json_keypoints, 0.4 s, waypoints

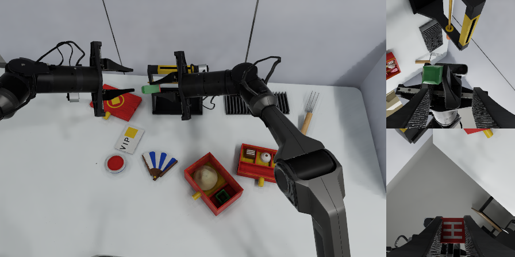R 482 76 199, 11 94 -32, -75 -14 -65, 20. L 471 139 242, 40 -78 -47, 81 6 59, 39. Camera 11 -37 827, 50 2 -87, 5 -100 0
{"right": {"points": [469.4, -36.7, 237.8, 496.9, 79.0, 212.1, 467.2, 73.5, 186.3]}, "left": {"points": [422.9, 233.2, 298.6, 495.3, 141.1, 259.1, 447.3, 137.4, 224.3]}}

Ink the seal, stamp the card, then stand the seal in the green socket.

{"right": {"points": [474.4, -44.0, 250.5, 499.7, 69.9, 220.6, 483.6, 68.6, 208.8]}, "left": {"points": [422.8, 233.2, 298.9, 495.5, 141.2, 259.4, 446.9, 137.4, 224.4]}}
